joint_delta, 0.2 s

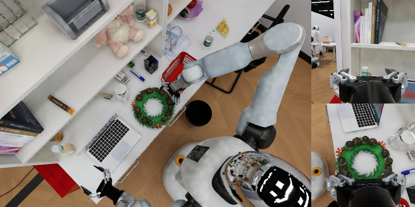R joints -107 -44 48 120 74 -17 -19, 400 -155 180, 18 37 -91, 97 -20 11, 101. L joints 115 -68 -59 -142 -39 15 -16, 392 398 304, 96 24 -13, 24 -97 3, 101. Camera 223 118 1227, 18 -20 -96, -73 -68 0

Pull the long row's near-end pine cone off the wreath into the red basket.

R493416505492527481478500
